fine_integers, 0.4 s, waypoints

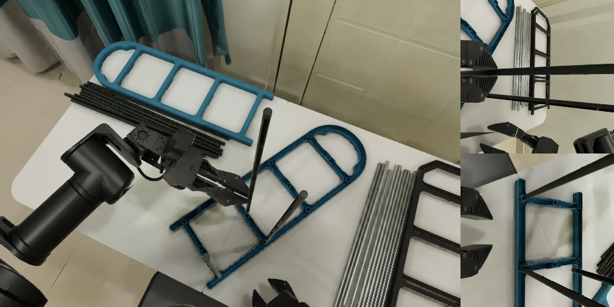R 186 -45 69, 29 50 -81, 86 -50 0, 35. L 335 81 191, 8 -91 -41, -100 -9 0, 9. Camera 150 28 888, 35 16 -92, 42 -91 0
18602,-4486,6910,-23710,-13621,-7585,3513,33500,8118,19130,15896,-14613,10317,926

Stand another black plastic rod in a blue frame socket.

18587,-4488,6900,-23710,-13622,-7584,3480,33500,7928,17589,15879,-14580,10344,0
